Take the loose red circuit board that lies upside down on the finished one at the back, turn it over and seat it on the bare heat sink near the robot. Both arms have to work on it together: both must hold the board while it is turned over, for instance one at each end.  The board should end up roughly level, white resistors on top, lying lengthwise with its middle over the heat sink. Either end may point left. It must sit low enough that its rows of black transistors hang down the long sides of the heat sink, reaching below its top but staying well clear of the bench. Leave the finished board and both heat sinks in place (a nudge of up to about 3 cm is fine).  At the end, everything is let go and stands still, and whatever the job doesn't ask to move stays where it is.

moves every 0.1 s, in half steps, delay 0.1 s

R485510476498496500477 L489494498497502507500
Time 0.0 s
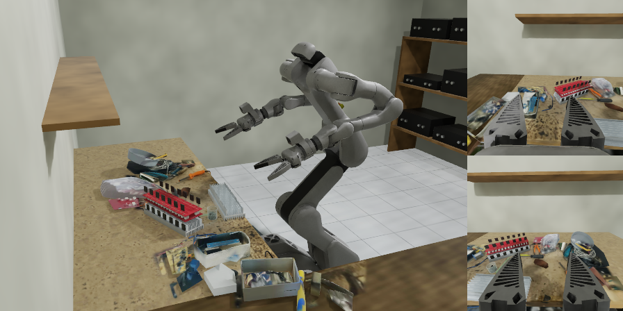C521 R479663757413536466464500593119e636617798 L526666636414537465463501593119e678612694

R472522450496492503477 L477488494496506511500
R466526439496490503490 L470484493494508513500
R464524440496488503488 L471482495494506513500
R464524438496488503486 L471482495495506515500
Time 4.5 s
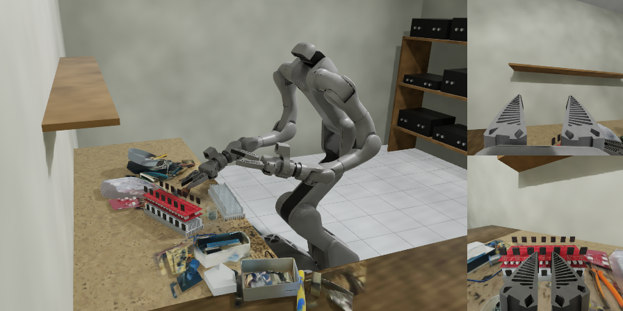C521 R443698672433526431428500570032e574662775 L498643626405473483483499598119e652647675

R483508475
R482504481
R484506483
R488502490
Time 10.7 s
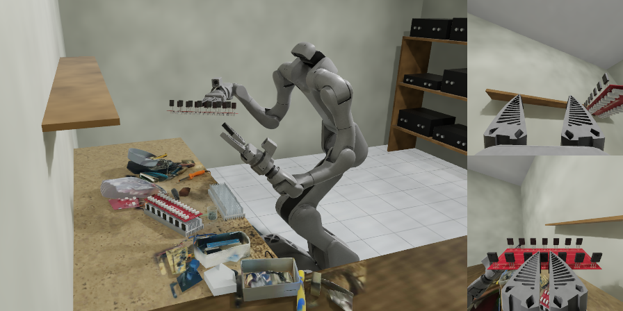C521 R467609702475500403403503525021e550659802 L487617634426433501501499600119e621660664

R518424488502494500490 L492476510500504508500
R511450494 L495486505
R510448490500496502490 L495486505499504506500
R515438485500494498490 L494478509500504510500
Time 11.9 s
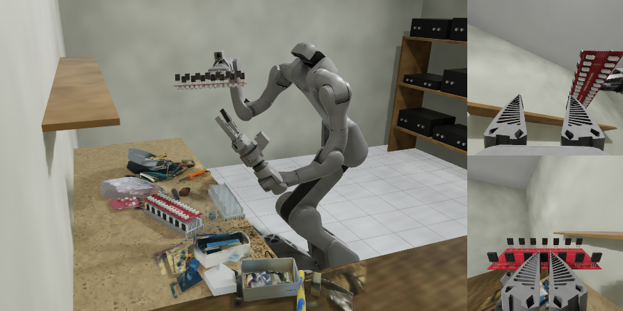C521 R476576691483501401402509517021e510640795 L484602641440420508510502599119e606662662

R511394451505504493490e411384545 L490430532498512523500
R507388450504508491490e420362574 L491424536498512523500
R493402461506514491490 L489416541499512525500
R491412465506514491490 L490410543499512527500
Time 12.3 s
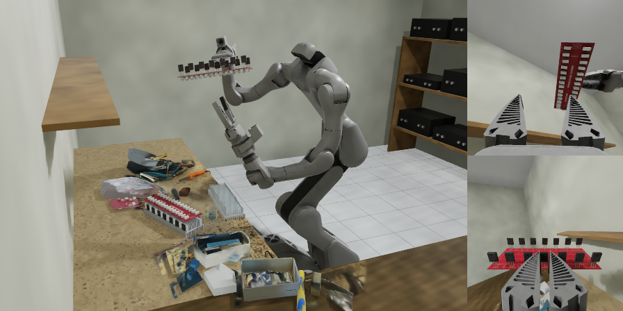C521 R480560679482508402403517519021e497620800 L482587649455412513519505598119e593661661

R498414466506512491490 L492406542499512527500
R500414465505512493490 L494406542499514527500
R499436482500508498490 L496428531500510520500
R500460498e497464515 L496452521498506513500
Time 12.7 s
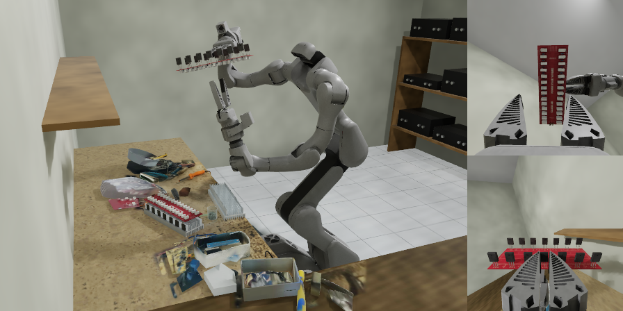C521 R480549672477514404406522525021e489602802 L481572657471406517525509596119e581658661

R500490502e504484524 L496470513500504508500e474486479
R499494504 L496478509499504506500e479488477
R498494502 L496484503
R500496502 L497488505498500502500
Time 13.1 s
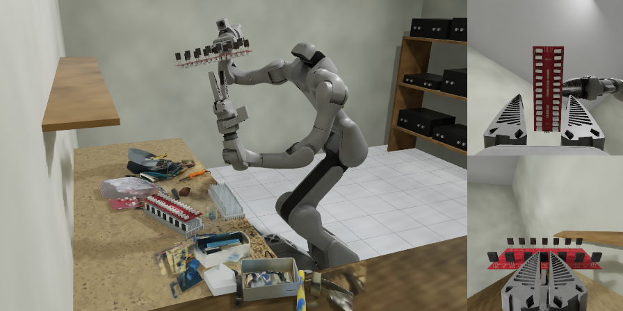C521 R480547672476513404406523526021e489598804 L481565660477404518528511595119e574656659

L497490507
L495492507500502502500
Re503490514 L497492507e487492486
Re503490516 L497492505500502502500e489492484
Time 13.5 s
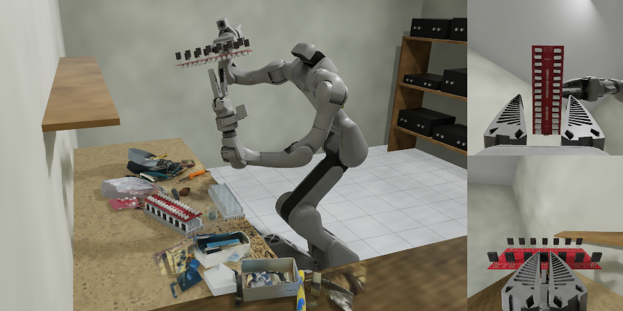C521 R480546673477512404406523526021e489598804 L481562662479404518529512595119e573655659

L498492498
L496496501
hold
hold
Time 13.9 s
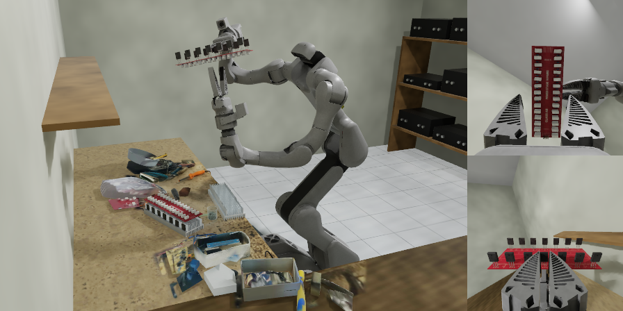C521 R480546673476512404406523526021e489597805 L481561661480404518529512595119e572654657

hold
hold
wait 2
L498484509
L495468517
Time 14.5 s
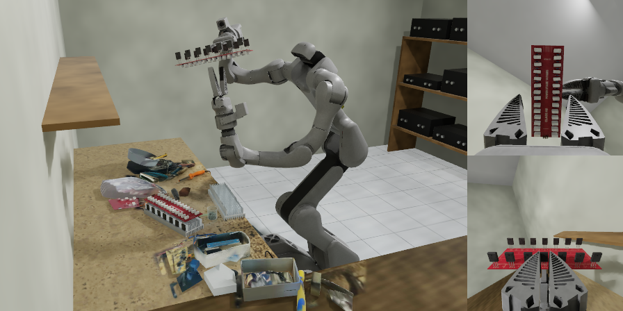C521 R480546673476512404406523526021e489597806 L480561662480404518528512595119e572654657

L497458515
L494454509
L495460507
L497466505
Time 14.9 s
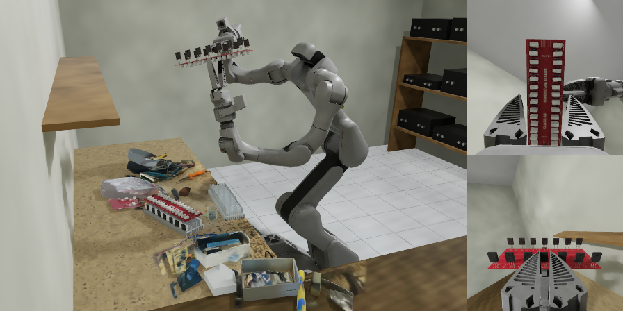C521 R480546673476512404406523526021e489597806 L479553665479404519528512595119e570654658

L496474503
L498480502
L500488502500500502460
L500494500502500502460
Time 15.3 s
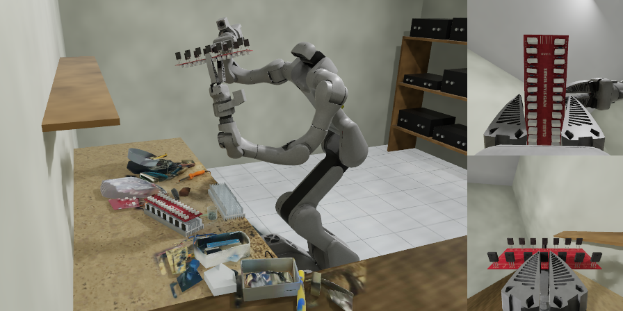C521 R480546673476512404406523526021e489597806 L478549665480404519529512595113e569653658

L500498498502500500460
L502500500500500500460
L502500500500500500460
hold
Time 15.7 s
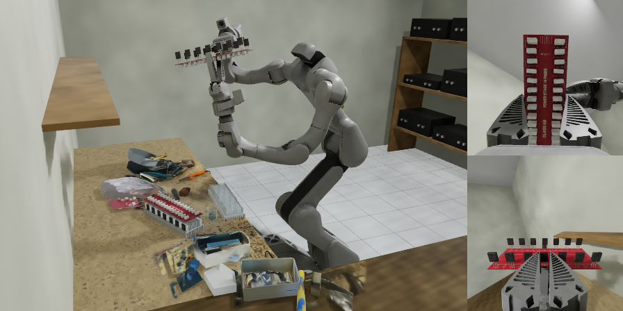C521 R480546673476512404406523526021e490599806 L478549665480404518529512595106e569653657

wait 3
R480512500495502493490 L480508500495502493490
R459522500489506484490 L459518500487506484490
R441532501481510477490 L439524501481510477490
R435534502479510474490 L435528502479510475490
R433538503478510472490 L431530503477510476490
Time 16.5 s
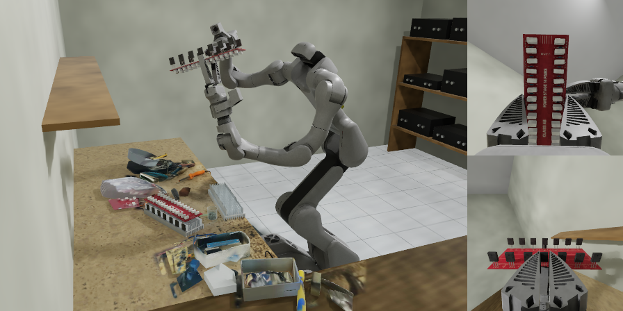C521 R470551673472505404411536528021e493609807 L468553666468410529536517592106e570651650

R433540503478512470490 L431532503477512474490
R458526502484508481490 L456520502484506483490
R458526504484506481490 L458520506484506483490
R447532508479508475490 L445528509479508477490
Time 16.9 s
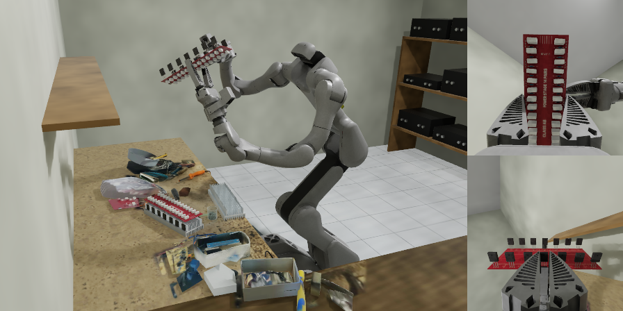C521 R461556674467499406419551528021e499620807 L459558666459418541543522587106e571648642

R460528506484506481490 L458522506484506483490
R461530509482506481490 L459524510483506483490
R450538514477508476490 L448532514477508478490
R461530509484506481490 L461524509483506483490
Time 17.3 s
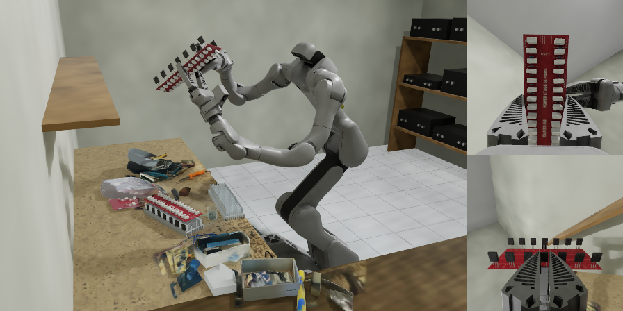C521 R451563676461492408429566524021e506631806 L448563668450432554552526581106e570642634

R464532513482504479490 L464528513483504483490
R455540519475506476490 L455536519475506478490
R449552522470506471490 L448546524470506471490
R452554525470506469490 L450548526470506471490
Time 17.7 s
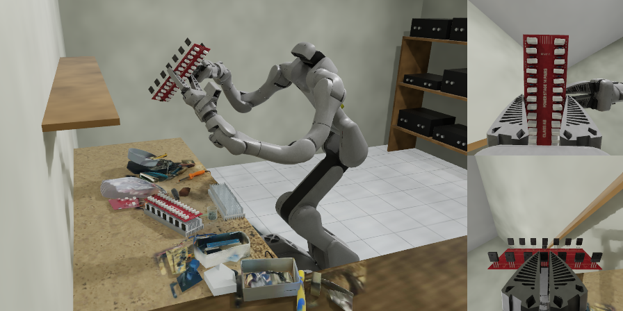C521 R444569678457486411439577517021e514641805 L441569671445445563558529576106e569636627

R457556529470506471490 L455550529468506471490
R461556528470506471490e574556472 L459550530468506473490
R467558529468506471490e578552469 L465552529468506473490e479450475
R471560528468504471490 L469554530468504473490
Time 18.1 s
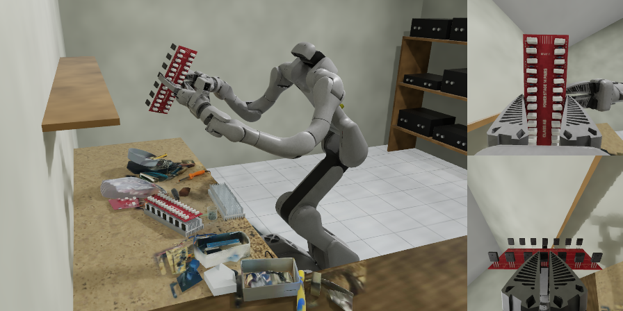C521 R435581684449476417457590500021e530652801 L432580677439474575568532567106e566624620

R475562531468504471490 L473558532468504473490
R479562530468504471490 L478558533467504474490
R485562529466504472490 L484558532467504474490
R489562529467504474490 L488558531467504474490
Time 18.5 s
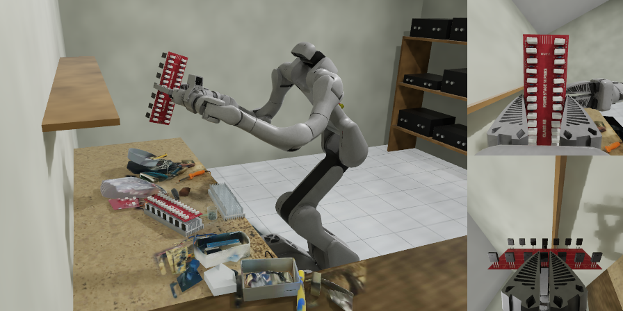C521 R431592689443470423473595484021e542658797 L428589682438498579574532559106e562616616

R495564529467502474490 L494562532467504474490
R500564531467502474490 L498562531467504476490
R505564528467502476490e577512467 L504562530469504475490
R509564527467502476490e577508465 L508562529469502475490
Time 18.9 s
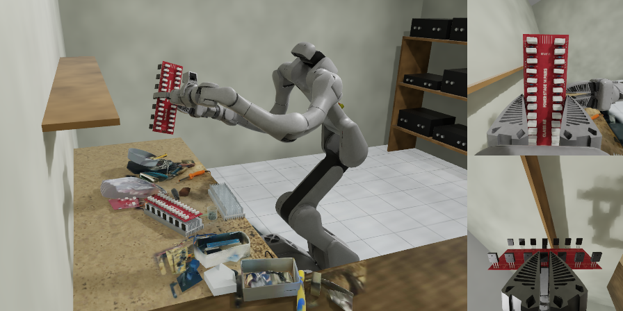C521 R430605694436465432489592464021e556662793 L426602688442526577581531551106e557604615

R517562527467502476490 L516562530467502474490e472432501
R521562526465502476490 L520562529467504474490e469428506
R525562524465502476490 L523560526467504476490
R527560525465502478490 L526560528469502477490
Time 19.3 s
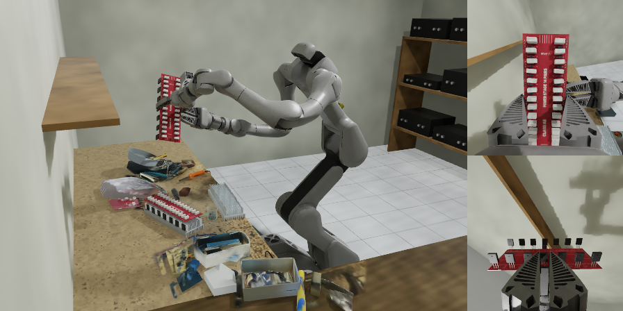C521 R434621699428463441506581442021e571663787 L429617694451555567587526542106e550591617

R517534517479502488490 L518536519481502485490
R521534516479502488490 L521536516481502485490e482452514
R530548517472502483490 L530552521474502481490e475438521
R523534514479502488490 L523536514481502485490
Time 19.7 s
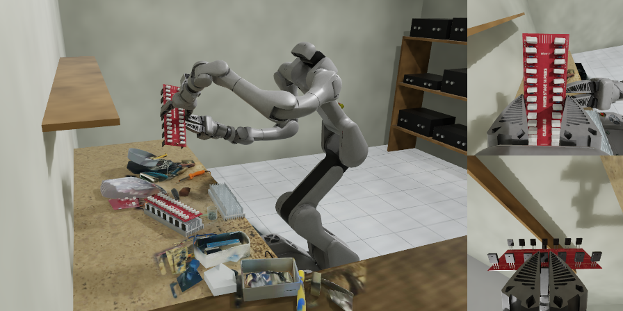C521 R438631702423463448514570429021e580662785 L433627697458571557590523537106e545583620

R525528516477502488490 L525532516481502487490
R535544514472502483490 L536550518476502482490
R529534513477502488490 L529538515481500485490e481452526
R531532512477502488490 L531536514481502485490e481446530
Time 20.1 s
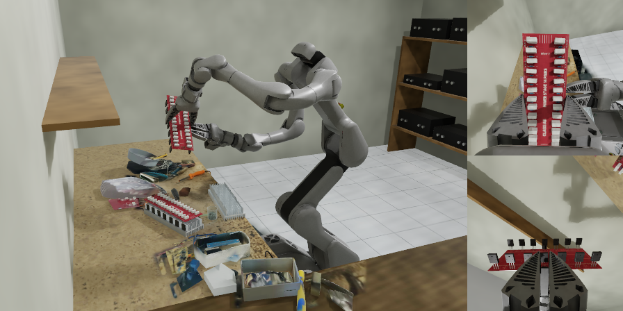C521 R443640704419464454519557420021e588659782 L438635700465582546592520534106e541574625

R541538513473502485490 L541544513476502482490
R535530512477502488490e537486479 L535534514481502485490
R537530511477502488490e536484477 L537536513481502485490
R545540510473504485490 L545548512476502482490e478448553
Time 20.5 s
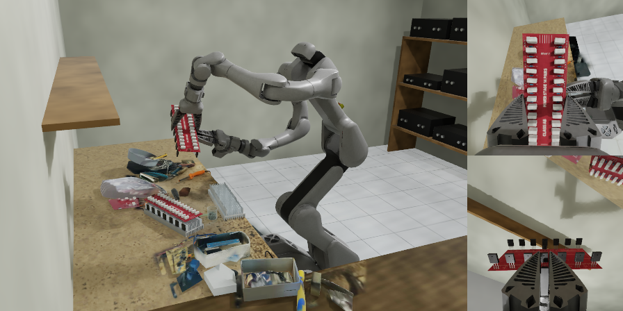C521 R450646705416465459523545414021e594657780 L444641701473589536594516531106e537567631

R538534509475504488490 L541540511479502486490e483446550
R540526509475504488490 L541532511479502486490
R549534509473502485490 L549540511476502482490
R543530510477502488490 L543538510479502486490
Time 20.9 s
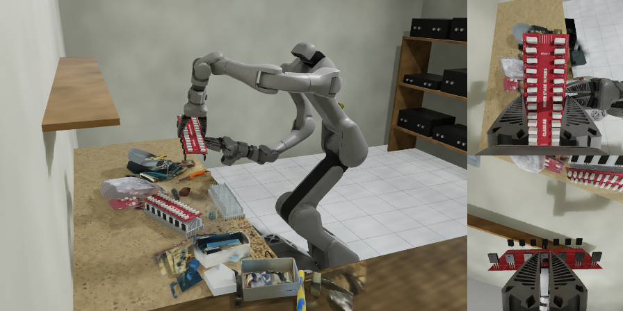C521 R460657705411469467526525407021e601654777 L453652703485597519596510527105e533559643

R541530511477502488490 L543538510481502485490
R546536507475502484490 L549546509478500482490e484468578
R539528511481502487515 L541536511483500485490e490466573
R523512514487502494515 L527518513490500492490
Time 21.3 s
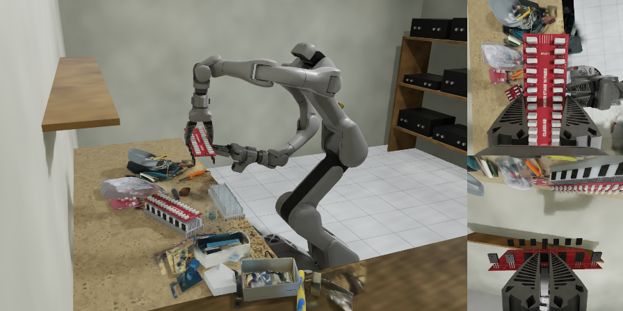C521 R468664706408474471527510404021e606651776 L460660704495600506597504526105e530555654

R530510517493502497514 L516512509
R544522516501498496500 L503508504502496498490
R559528519506496497500e528486538 L500508500e503488507
R565530520506496499500e528484538 L498510500506496499490e505484503
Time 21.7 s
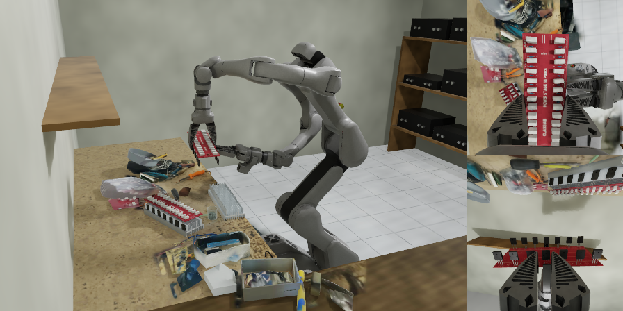C521 R475666710408474472527508404034e610649778 L464663705499600506596500527105e529554658

R569534519506498499500 L496510499
R569540519503498495500 L501520496504498499490
R558536515503498495500 L511526496
R552528525503496493500 L521542492501500494490
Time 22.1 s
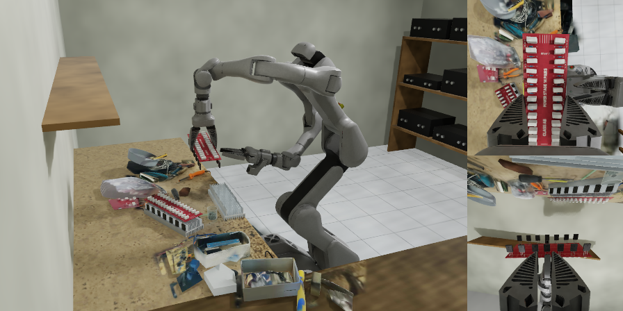C521 R485671714408476471528510404034e614646784 L464666705498600508596499528105e529554657

R550522537500496492500 L531558490498500490490e493516505
R546516540499496492500 L531560490498500490490e492516510
R544520536501496494500 L526554495499500492490
R543522535501496496500 L529560492499500492490
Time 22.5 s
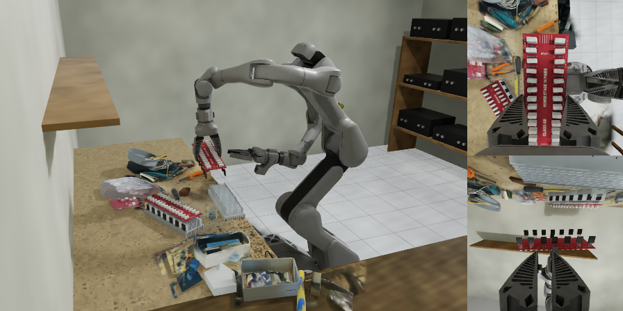C521 R494675720407480469530508405034e619642789 L470676702505600506596494528105e528558657

R544524536501496494500 L535566491500498492490
R527520525 L524542496
R525518522 L523544494499498494490
R526518528501498496500 L529554490499498494490
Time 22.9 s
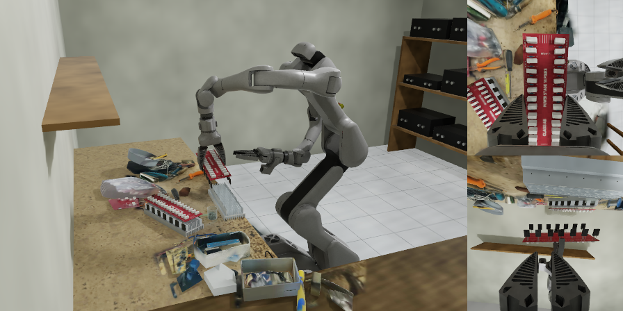C521 R500678726407482467532507406034e621639795 L475687701509599506595490529105e527564656

R530520531503498495500 L535562489499498492490
R523514522 L525542491e496516501
R519512517502498498500 L519534494
R517512517 L512528498500500498490
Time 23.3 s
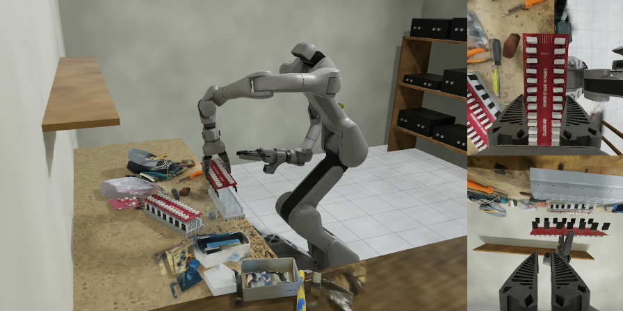C521 R505681730407485466533507406034e622637798 L481697699513599505595486530105e526569655

R516512517501500496500 L518530497
R513510516 L516526497
R510508512 L512520498500500498490
R508506511 L509516496e498504509
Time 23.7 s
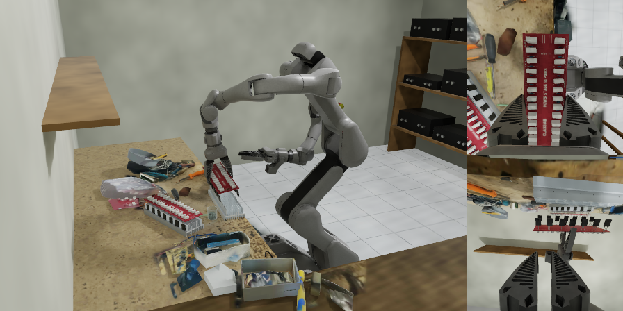C521 R507682733407486466533507406034e623635799 L484702698514599505594485530105e526571655

R508508509 L506514497
R507506507502498498500 L498508500500500500490
R507506507 L500506500
R507506505 L504508501
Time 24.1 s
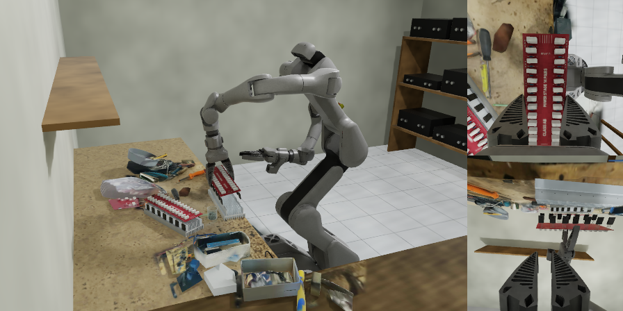C521 R508683734407487466533507406034e623635800 L485704697515599504594484530105e525572655

R507506505 L504510501
R507506505 L504508499500498498490
R505504505 L502504500e498496511
R503504504
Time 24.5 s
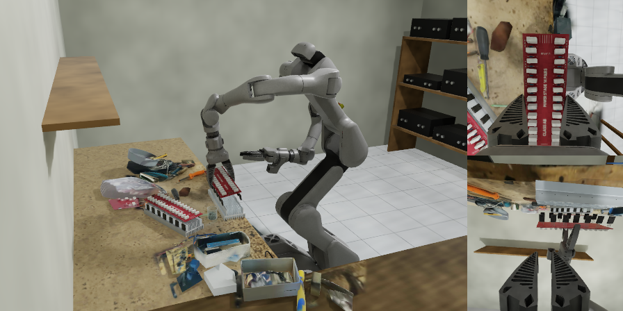C521 R508684735407487466534507406034e623635801 L487706697516599504594483530105e525573655

L492496501
L492496501
L494498501
L496498501
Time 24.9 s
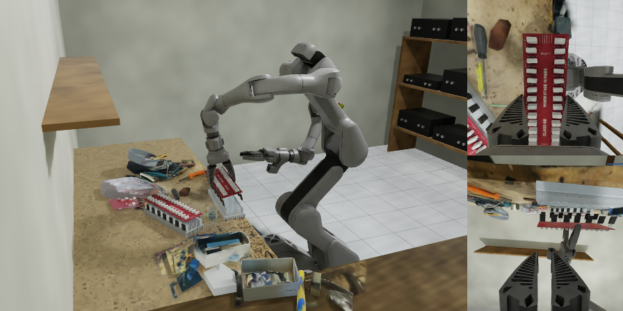C521 R509684735407487465534507406034e623635801 L487706697517599504594483531105e525572656

hold
hold
hold
hold
L501504504498502498505
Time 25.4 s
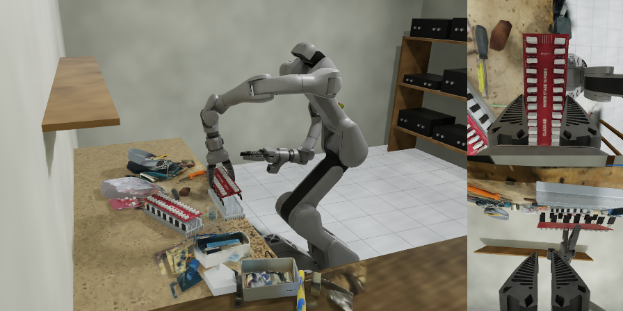C521 R509684735407487465534507406034e623635801 L486706697516599504594483531105e525572657

L501506508493504495500
L503518506495504497500
L503526504
L504532497
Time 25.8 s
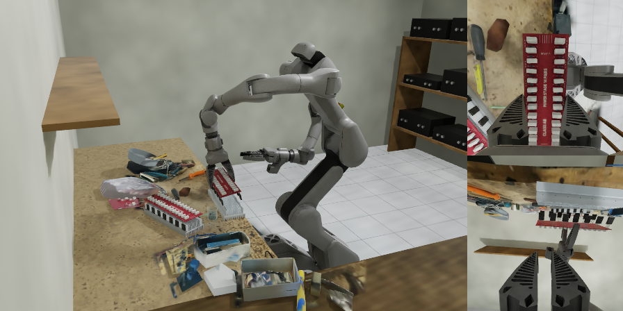C521 R509684735407487465534507406034e623635801 L486708699518598502594482529105e524573661

L502530498
L504524499
L508518500
L510510500
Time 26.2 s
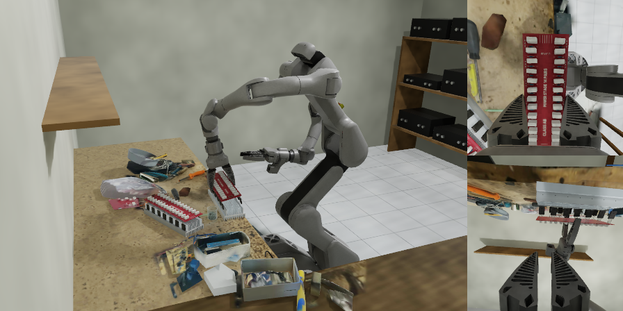C521 R509684735407487465534507406034e623635801 L487713699518598502594483529105e524576661

L517506503
L517504503
L519504503
L513506502e499496504
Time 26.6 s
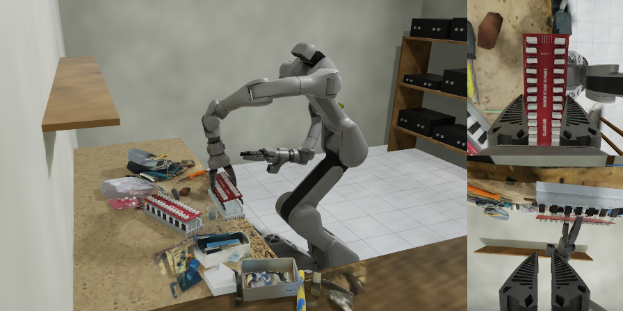C521 R509684735407487465534507406034e623635801 L489713699517599501594483529105e524577661

L510510500e498498509
L504512501
L502516502
L504516501497500505500
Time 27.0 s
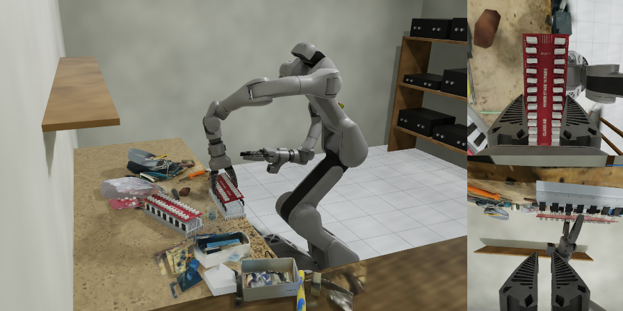C521 R509684735407487465534507406034e623635801 L490716699518598502594483529105e524577661

L506514501496500509500
L508510500496500509500
L509510496496500509500
L510510498496500511500
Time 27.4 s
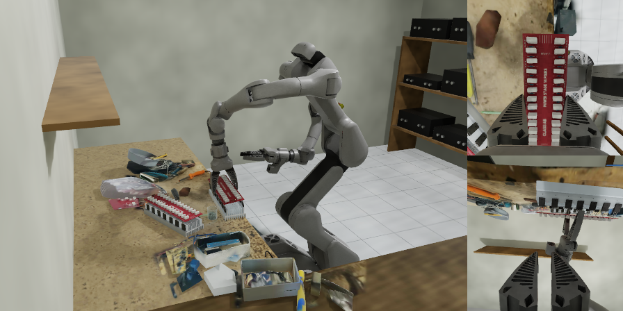C521 R509684735407487465534507406034e623635801 L490717700511599499595490529105e524578659

L508510499496498511500
L509510496498498509500e501496496
L509512496497500507500e500490502
L500506498497502507500
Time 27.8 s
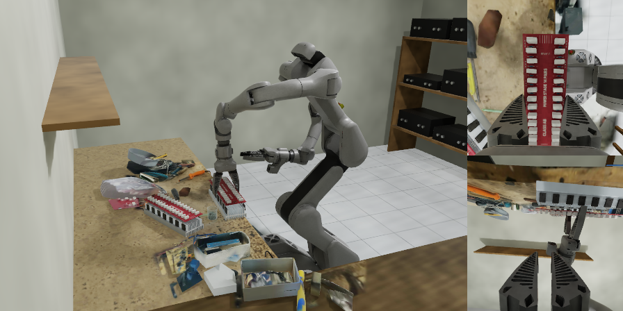C521 R509684735407487465534507406034e623635801 L491720699504600497595497531105e525579657

L500508502
L502506500
L502504500e499494506
Le499494506
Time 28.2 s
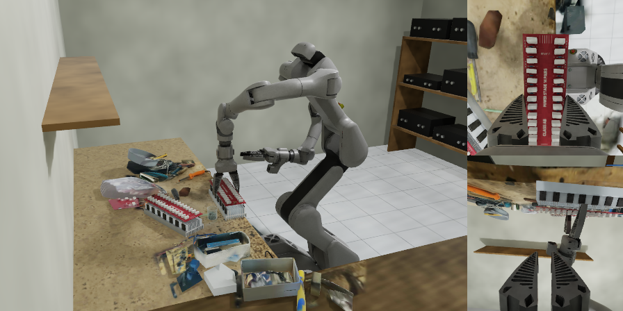C521 R509684735407487465534507406034e623635801 L491721700502600496595499530105e524579657

hold
hold
hold
L500500500500500500515
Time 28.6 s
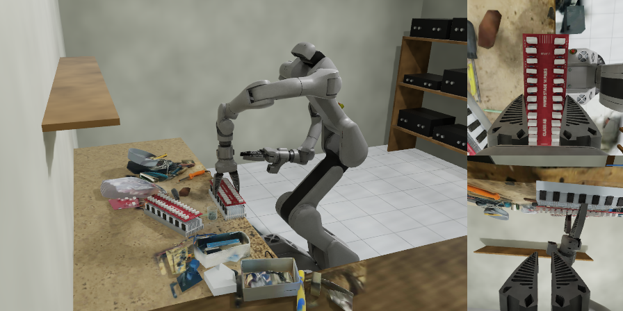C521 R509684735407487465534507406034e623635801 L491721700502600496595499530105e524578658

L500500500500500500515
L500500500500500500511
hold
hold
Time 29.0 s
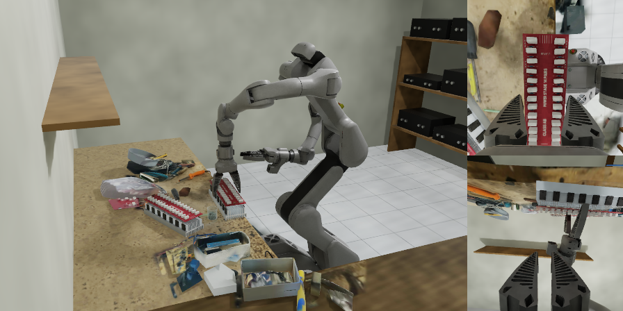C521 R509684735407487465534507406034e623635801 L491721700502600496595499530118e524578657

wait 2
L500472500
L500444500
L500414498
L501400494
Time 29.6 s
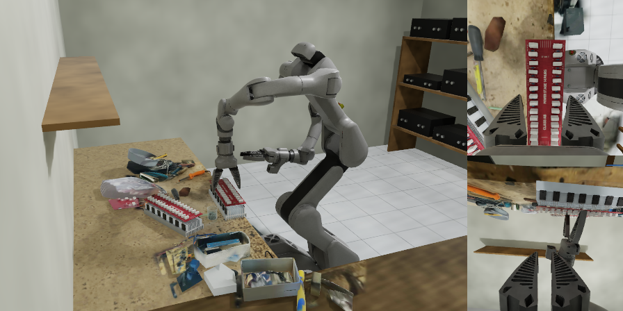C521 R509684735407487465534507406034e623635801 L491714700502600496595499530118e525574657

L499436494e510440500
L499476494e505468507
L498494498
hold
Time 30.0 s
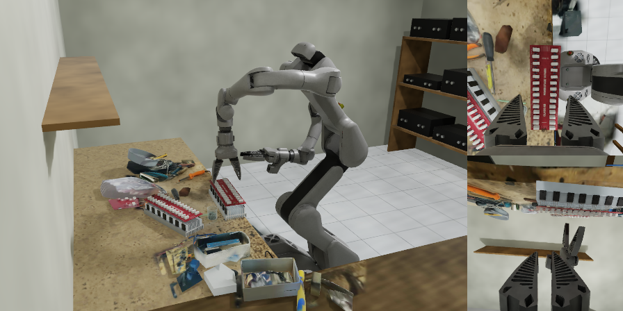C521 R509684735407487465534507406034e623635801 L491703699502600496595499530118e526565656

hold
hold
hold
hold
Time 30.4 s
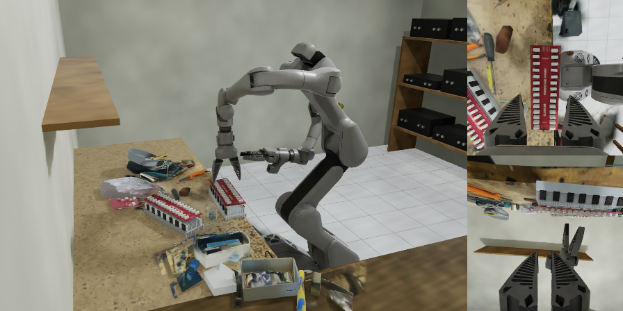C521 R509684735407487465534507406034e623635801 L491703700502600496595499530118e526565656

hold
hold
hold
hold
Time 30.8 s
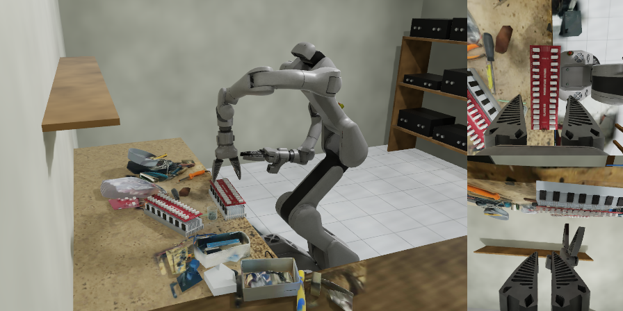C521 R509684735407487465534507406034e623635801 L491703700502600496595499530118e526565656

hold
hold
hold
hold
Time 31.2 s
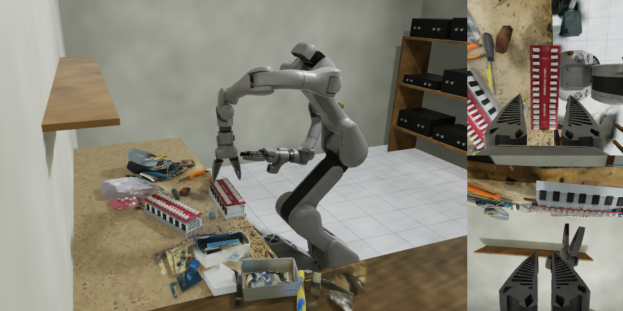C521 R509684735407487465534507406034e623635801 L491703700502600496595499530118e526565656

done
